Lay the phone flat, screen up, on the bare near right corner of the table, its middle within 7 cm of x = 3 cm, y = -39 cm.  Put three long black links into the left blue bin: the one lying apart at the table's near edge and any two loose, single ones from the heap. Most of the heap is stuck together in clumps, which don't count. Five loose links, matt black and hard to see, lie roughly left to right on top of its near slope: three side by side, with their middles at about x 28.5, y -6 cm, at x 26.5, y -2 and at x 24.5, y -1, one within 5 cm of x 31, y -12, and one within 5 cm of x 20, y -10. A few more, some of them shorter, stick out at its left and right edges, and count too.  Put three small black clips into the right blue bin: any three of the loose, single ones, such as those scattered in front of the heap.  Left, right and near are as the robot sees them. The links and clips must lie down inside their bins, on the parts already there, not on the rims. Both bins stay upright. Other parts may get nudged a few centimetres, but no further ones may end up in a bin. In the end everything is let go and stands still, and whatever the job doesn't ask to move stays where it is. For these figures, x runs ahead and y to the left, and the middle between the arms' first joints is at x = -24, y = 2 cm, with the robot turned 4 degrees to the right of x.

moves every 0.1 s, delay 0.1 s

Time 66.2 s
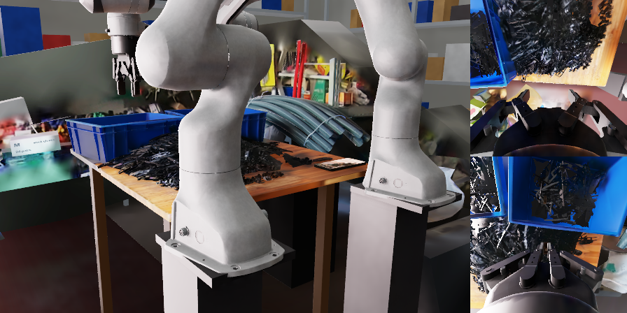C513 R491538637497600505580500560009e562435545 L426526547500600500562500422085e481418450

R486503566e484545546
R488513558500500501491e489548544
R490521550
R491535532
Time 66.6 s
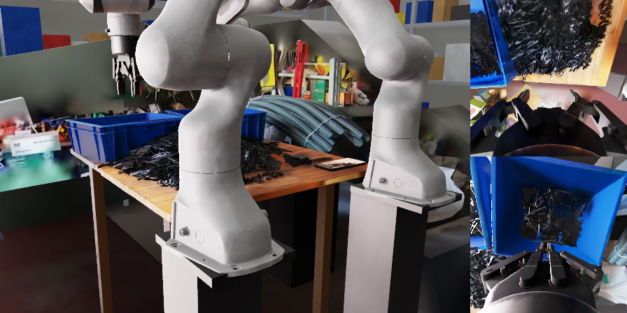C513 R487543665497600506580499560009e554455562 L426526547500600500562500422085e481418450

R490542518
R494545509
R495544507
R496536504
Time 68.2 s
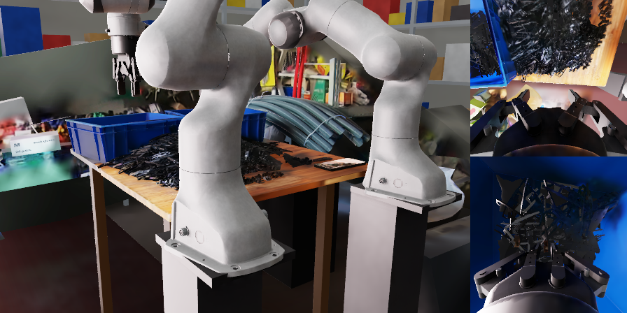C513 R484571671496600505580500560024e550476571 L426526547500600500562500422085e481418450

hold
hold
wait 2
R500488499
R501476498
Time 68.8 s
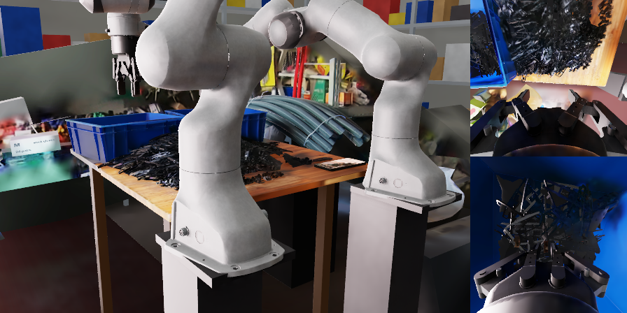C513 R484570671496600505580500560024e551474571 L426526547500600500562500422085e481418450

R503457496
R505448494
R508446487
R512448481
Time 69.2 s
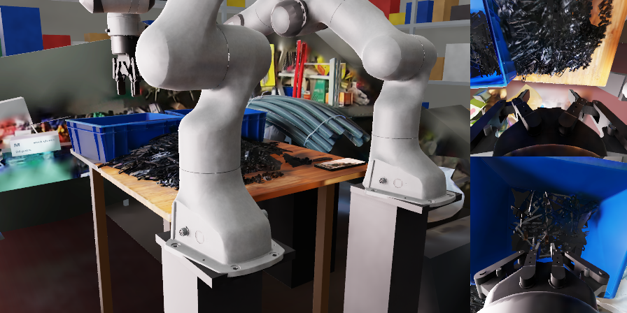C513 R485549669495600505580501560024e553462566 L426526547500600500562500422085e481418450

R521459467501500499540
R527468458501500499540
R531481450501500500540
R531486449500500500540
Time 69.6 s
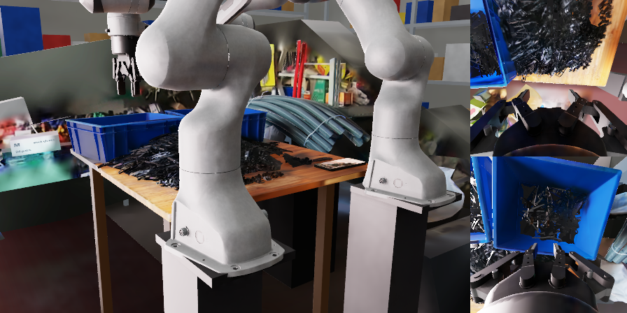C513 R494534654496600505580500560046e561442554 L426526547500600500562500422085e481418450

R530489454500500500539
R527489458501500500530
R520492469501500500521
R516495476501501499512
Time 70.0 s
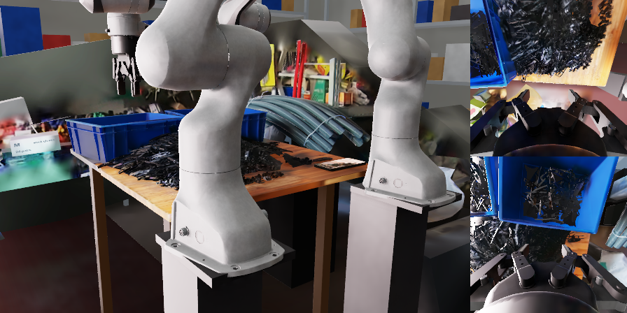C513 R505529637496600505580501561082e571429543 L426526547500600500562500422085e481418450

R508498490
R503500497
hold
hold
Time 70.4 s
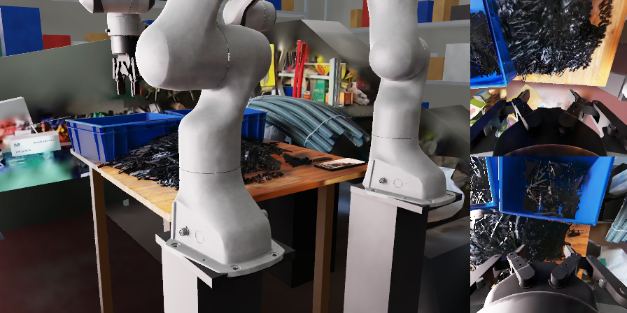C513 R506529634496600505580500560085e575426539 L426526547500600500562500422085e481418450

hold
hold
hold
hold
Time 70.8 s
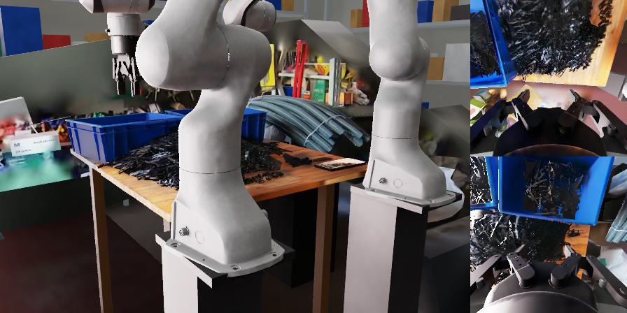C513 R507529634496600505580500560085e574426539 L426526547500600500562500422085e481418450

hold
hold
hold
hold
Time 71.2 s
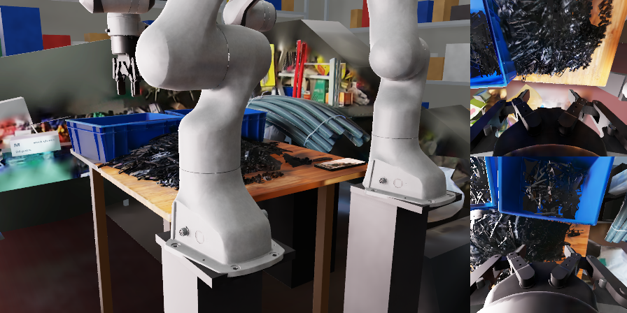C513 R507529634497600506580499560085e574426539 L426526547500600500562500422085e481418450

hold
hold
hold
hold
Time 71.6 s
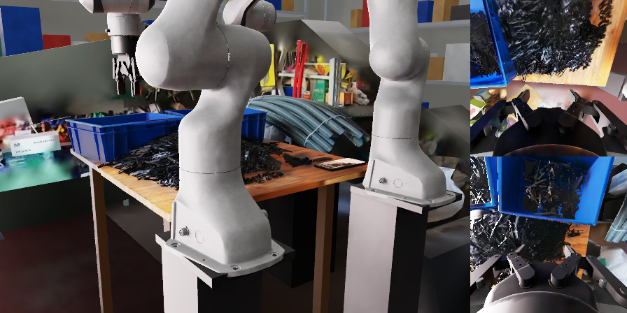C513 R507529634497600506580499560085e574426539 L426526547500600500562500422085e481418450

done
